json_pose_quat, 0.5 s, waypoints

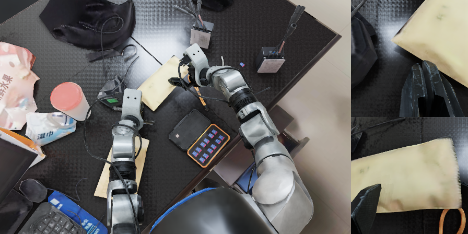R 424 -219 40, 73 33 -59, 22 -94 -25, 81. L 413 -65 9, 60 -54 -59, -66 -75 1, 0. Camera 85 13 722, 30 -19 -93, -54 -84 0
{"right": {"position": [0.424, -0.219, 0.040], "rotation": [0.164, -0.892, -0.048, -0.420], "gripper": 0.081}, "left": {"position": [0.413, -0.065, 0.009], "rotation": [0.165, 0.836, -0.311, 0.421], "gripper": 0.000}}

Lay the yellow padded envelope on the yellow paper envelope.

{"right": {"position": [0.407, -0.192, 0.053], "rotation": [0.177, -0.892, -0.032, -0.415], "gripper": 0.082}, "left": {"position": [0.397, -0.067, 0.038], "rotation": [0.174, 0.822, -0.326, 0.433]}}
